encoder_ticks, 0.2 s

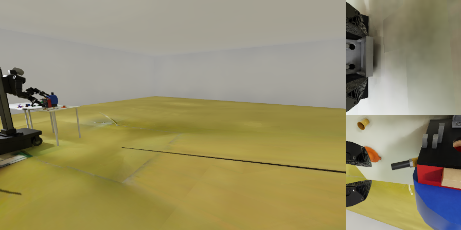R joints 17 -25 24 -135 106 36 69, 410 -270 221, 74 -27 -61, 66 10 75, 25. L joints -27 11 -78 -83 -113 -7 -67, 395 -84 15, 68 -6 -73, 9 100 0, 78. Camera -1644 -3842 562, 90 38 -21, 39 -92 0
2238,1768,2317,514,3252,2452,2830,25,1744,2174,1158,1099,758,1971,1289,78

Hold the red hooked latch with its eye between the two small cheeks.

2238,1768,2317,514,3252,2452,2830,27,1744,2174,1158,1099,758,1971,1289,79
